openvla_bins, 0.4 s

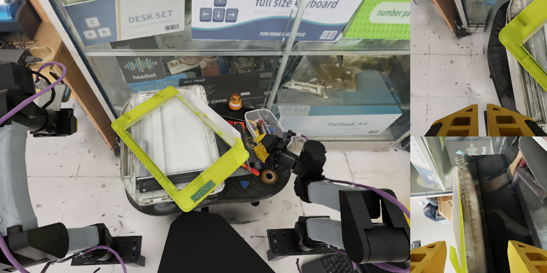R 178 25 819, -75 -45 49, 12 63 77, 47. L -368 -29 662, 0 7 100, 100 -3 0, 3. Camera 852, -1 -53 -85

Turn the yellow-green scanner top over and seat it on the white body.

124 129 128 130 122 133 127 128 128 128 128 128 128 5
